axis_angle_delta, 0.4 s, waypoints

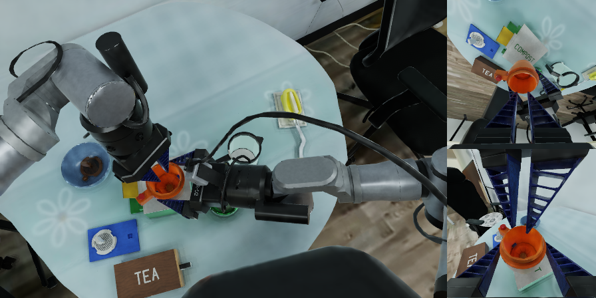R 374 86 188, 36 89 -28, 93 -37 0, 86. L 374 87 244, -13 -11 -99, 64 -76 0, 24. Camera 148 7 867, 37 -9 -92, -23 -97 0

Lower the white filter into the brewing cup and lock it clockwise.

right position: 0.0 0.0 0.0; gripper: 7.2
left position: -1.6 5.4 1.5; rotation: 0.13 -0.02 0.99 21.3; gripper: 3.9
